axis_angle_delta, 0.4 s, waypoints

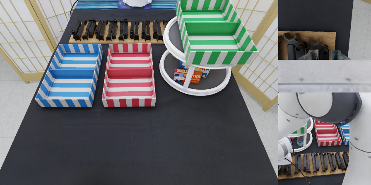R 258 374 75, -17 -1 -98, -7 100 0, 31. Camera 1133 71 566, -59 -3 -81, -5 100 0

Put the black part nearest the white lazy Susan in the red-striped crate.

position: 0.1 0.1 -2.1; rotation: -0.99 -0.10 -0.12 0.3; gripper: 0.0
